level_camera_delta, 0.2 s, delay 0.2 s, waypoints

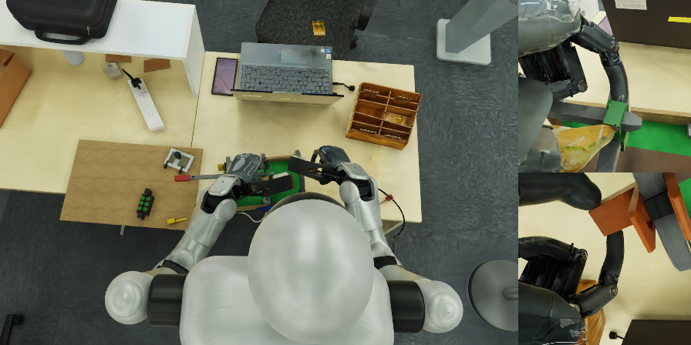R 167 1187 424, -36 93 -3, -7 0 100, 21, tips 28 113 123, 18 141 135, 2 107 74, -19 110 78, -39 109 74. L 25 1154 396, 45 89 1, 0 1 -100, 20, tips 55 -115 112, 57 -142 128, 28 -105 67, 7 -114 72, -12 -119 68. Camera 1323, 0 94 33, 100 0 0

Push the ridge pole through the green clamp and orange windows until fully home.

R499499499500501499479t500500500i500500500 L498500500500494500480i500500500
